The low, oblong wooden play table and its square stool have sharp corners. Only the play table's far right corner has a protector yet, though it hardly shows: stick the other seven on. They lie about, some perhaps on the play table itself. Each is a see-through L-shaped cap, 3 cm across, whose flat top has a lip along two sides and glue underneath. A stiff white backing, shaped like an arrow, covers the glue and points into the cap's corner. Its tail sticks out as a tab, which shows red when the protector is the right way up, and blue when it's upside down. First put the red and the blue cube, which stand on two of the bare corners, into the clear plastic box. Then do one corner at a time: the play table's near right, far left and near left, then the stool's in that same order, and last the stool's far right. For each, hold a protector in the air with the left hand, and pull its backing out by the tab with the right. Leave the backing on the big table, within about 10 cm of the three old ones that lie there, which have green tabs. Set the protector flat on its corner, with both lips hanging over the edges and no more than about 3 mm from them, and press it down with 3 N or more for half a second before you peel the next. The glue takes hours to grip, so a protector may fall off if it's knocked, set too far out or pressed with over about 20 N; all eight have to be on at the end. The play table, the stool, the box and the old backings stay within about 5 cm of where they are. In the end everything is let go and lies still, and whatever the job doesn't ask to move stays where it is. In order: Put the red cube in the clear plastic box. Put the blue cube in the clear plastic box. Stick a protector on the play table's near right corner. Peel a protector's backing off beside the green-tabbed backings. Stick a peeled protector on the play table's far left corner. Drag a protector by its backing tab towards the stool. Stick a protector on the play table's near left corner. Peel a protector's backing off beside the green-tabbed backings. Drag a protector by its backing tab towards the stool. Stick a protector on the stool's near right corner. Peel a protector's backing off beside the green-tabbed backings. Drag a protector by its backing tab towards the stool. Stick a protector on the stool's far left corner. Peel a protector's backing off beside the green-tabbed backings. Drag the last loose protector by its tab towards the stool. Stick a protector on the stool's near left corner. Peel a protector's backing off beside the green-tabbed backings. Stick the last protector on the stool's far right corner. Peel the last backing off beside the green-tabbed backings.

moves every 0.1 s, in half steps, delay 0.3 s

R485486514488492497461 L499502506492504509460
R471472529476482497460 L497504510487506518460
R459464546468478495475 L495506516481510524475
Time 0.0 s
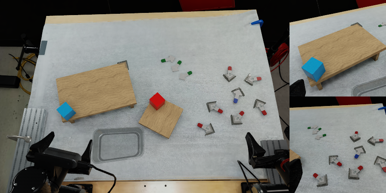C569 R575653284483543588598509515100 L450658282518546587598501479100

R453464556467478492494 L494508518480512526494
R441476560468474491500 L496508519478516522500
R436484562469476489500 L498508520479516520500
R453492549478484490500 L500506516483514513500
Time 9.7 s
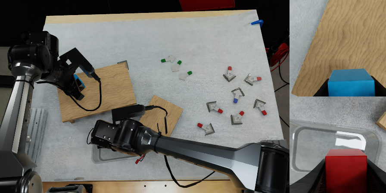C569 R482689287494597524598502519037 L444674327519596518567500426037

R497534501
R497530501
R499520502
R500518500
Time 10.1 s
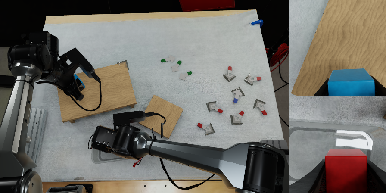C569 R482697286495597524599502514037 L444674327519596518567500426037

R502518501
R502522501
R502524501
R502520501
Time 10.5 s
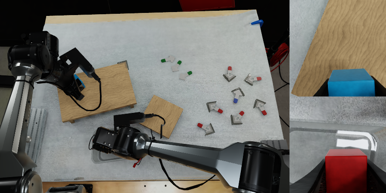C569 R481700287494597524599503514037 L444674327519596518567500426037

R502514501
R502508501
R502506501
R502506501
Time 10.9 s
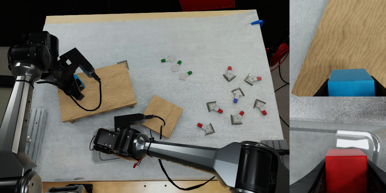C569 R481702286494597524599503514037 L444674327519596518567500426037

R502506501
R502504501
hold
hold
hold
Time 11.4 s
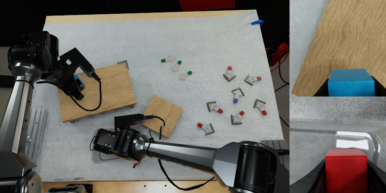C569 R481703287495597525599502513037 L444674327519596518567500426037

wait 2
R501500498501500498515
R501502498501498498515
R501500498501500498513
R502498501
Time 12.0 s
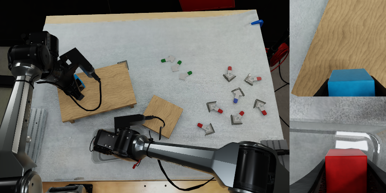C569 R481703287495596526599501513037 L444674327519596518567500426037

R502468501500498500500
R503438499502496501500
R503412502
R499420502502496504500
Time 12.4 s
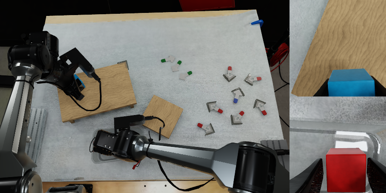C569 R482703287496596526599501513050 L444674327519596518567500426037

R502416504506492506500
R507414504508488507500
R509402505509486508500
R505420503506488506500
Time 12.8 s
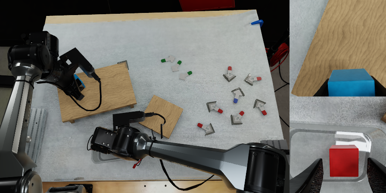C569 R482694287495596527599501514050 L444674327519596518567500426037

R523430516508488507500
R541438529509488505500
R555438537510486506500
R564452549509486508500
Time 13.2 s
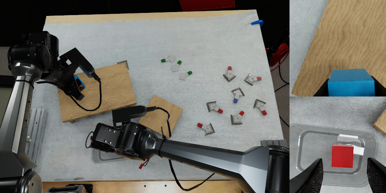C569 R483682287490595530598504519050 L444674327520596518567500426037

R568468554511486509500
R569480557511486509500
R547486539507488509500
R546488536507488509500 L509502480500506500490
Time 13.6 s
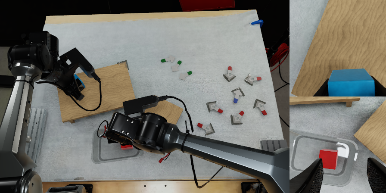C569 R492674293486593534596505526050 L444674327520596518567500426037

R551488539506486510500 L521502461500514500490
R562490548507484511500 L530506446500520500490
R545490538506488510500 L524506459500516500490
R546488536506488510500 L524508456499516502490
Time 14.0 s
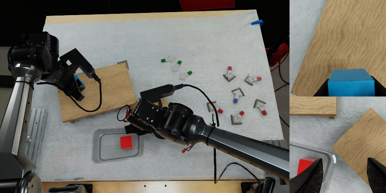C569 R501674300482591537595506531050 L445673326520596518566500425037

R551488539507486511500 L527508451499518502490
R562488548508484510500 L532508442499522502490
R546488536507486509500 L524508456499518502490
R546488536508486510500 L522508455499516502490
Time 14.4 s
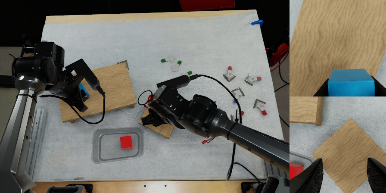C569 R511674307477589539593508536050 L450674318521596516560500420037

R551488539508486510500 L525508450497518501490
R562488548510484511500 L530508441497520501490
R544486535508486510500 L522508455497516501490
R544486535508484510500 L522510455497516501490
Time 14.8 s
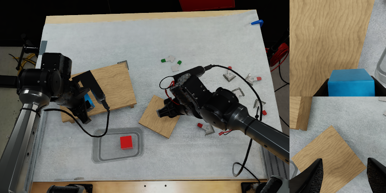C569 R520674314473587540591509541050 L454674311522596515552501415037

R551486539510484511500 L525512450499518502490
R562486548512482512500 L530514441499522502490
R544486535510486511500 L522512455497518501490
R544486535510486511500 L519520456497516501490
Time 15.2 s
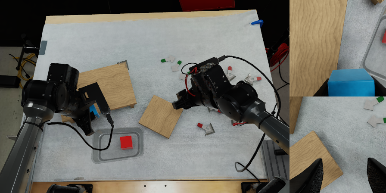C569 R530674321468585541588510546050 L458675303524596513545501411037

R551486539510484511500 L522526455497518501490
R563486547512482512500 L527532446499520502490
R544490535509486508500 L521524464499516502490
R544490540509484508500 L515534474502514501490
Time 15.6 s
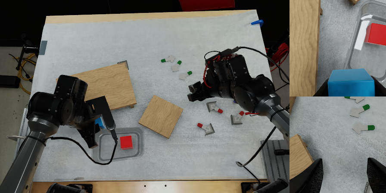C569 R539673327463583542585512551050 L463676295525596510536500407037

R550488546511484509500 L513544482502514501490
R562486553513482510500 L515556479502516501490
R545488538509486508500 L511542486502514501490
R545488538509486508500 L507540492503514499490
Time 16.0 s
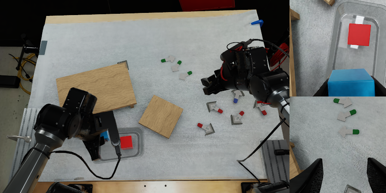C569 R549673333458580543581513557050 L466681288525597507527500404037

R553490540508484510500 L505542496503514499490
R563490547510482511500 L506550497503514499490
R565490548510482511500 L506552497502512501490
R556490543510484511500 L505550499500508500490
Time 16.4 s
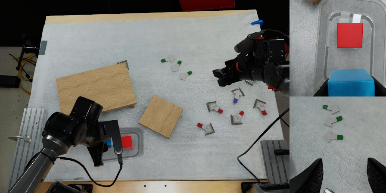C569 R558673341453577544578512562050 L468688285526597505520500402037

R547488535508486510500 L503544499
R536490526508488507500 L500540500
R529490522508490507500 L500536500
R522492518508490507500 L499532502
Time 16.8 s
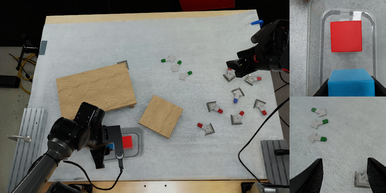C569 R569673348447573543573513567050 L468695284526596505516501401037

R519492516505492508500 L499526502
R511490509503492506500 L499520502
R509492508503494506500 L498520499
R509494508506494506500 L498522499
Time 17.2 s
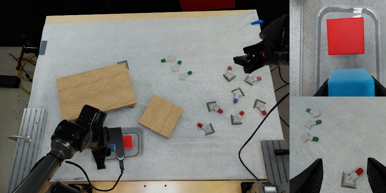C569 R574673352445571543570512570050 L469699284527596505515501401037

R511498509506494506500 L498524499
R511500509506494506500 L498524499
R508496510506494506500 L498520499
R505492508506494506500 L497516498
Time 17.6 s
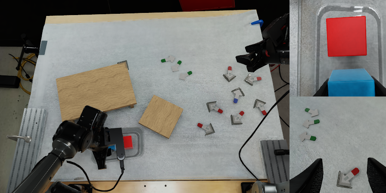C569 R576674353443571542569513571050 L469701285527596505515501401037

R501488505504496505500 L497512498
R499488502504496505500 L497510498
R499488502504496505500 L497510498
R499490502504498505500 L497510498
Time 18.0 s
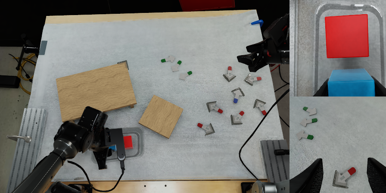C569 R577675354442570542568512572050 L469703285527596505515501401037

R499490502 L498508499
R500494500 L498506499
hold
hold
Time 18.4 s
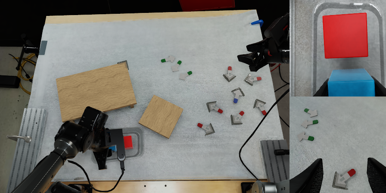C569 R577674354441569543567512573050 L469703284526596504514501401037

hold
hold
L499500502499500502514
L499500502499500502514
